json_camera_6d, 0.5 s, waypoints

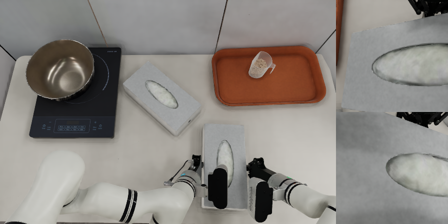R 245 171 802, -24 -10 97, 0 -100 -10, 0. L 99 162 806, 30 -11 95, 0 99 12, 0. Camera 858, -3 -37 -93
{"right": {"position": [0.245, 0.171, 0.802], "rotation": [-0.970, 0.027, -0.242, -0.003, -0.995, -0.099], "gripper": 0.000}, "left": {"position": [0.099, 0.162, 0.806], "rotation": [0.953, 0.033, -0.300, 0.003, 0.993, 0.118], "gripper": 0.000}}

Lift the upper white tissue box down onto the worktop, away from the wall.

{"right": {"position": [0.233, 0.171, 0.806], "rotation": [-0.961, 0.032, -0.274, -0.003, -0.994, -0.106], "gripper": 0.000}, "left": {"position": [0.109, 0.169, 0.809], "rotation": [0.945, 0.034, -0.326, 0.002, 0.994, 0.110], "gripper": 0.000}}
